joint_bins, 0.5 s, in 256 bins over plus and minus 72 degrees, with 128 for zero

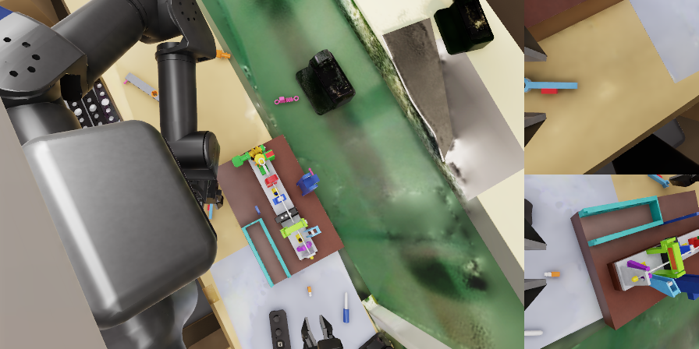R joints -38 -101 97 -120 -31 -6 19, 197 -328 150, 21 55 -81, 94 -35 0, 29. L joints -61 35 -127 -137 22 63 -9, 90 77 60, -13 -22 -97, -86 52 0, 50. Camera 192 -67 973, 8 16 -98, 88 -48 0

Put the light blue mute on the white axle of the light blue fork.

128 128 128 128 128 128 128 73 132 125 127 137 126 123 128 81
